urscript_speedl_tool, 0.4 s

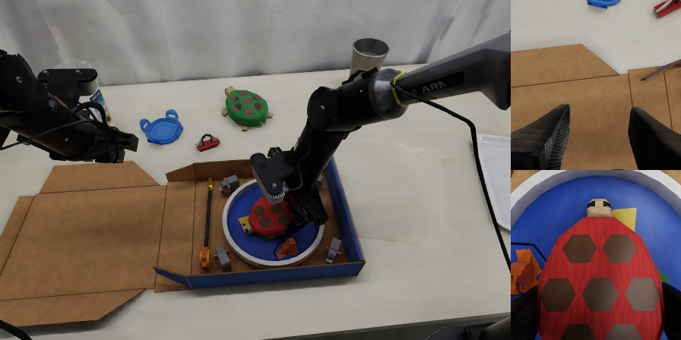R 39 500 310, -30 94 -14, -42 0 91, 81. L -252 384 345, 3 92 40, 100 1 -8, 44. Camera 548, -1 78 63, 100 2 0

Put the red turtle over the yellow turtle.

speedl(in_tool([-0.003, 0.001, 0.000, 0.00, 0.00, 0.00]), a=5) # right
rq_move(54) # right
speedl(in_tool([0.000, 0.000, 0.000, 0.00, 0.00, 0.00]), a=5) # left
rq_move(141) # left
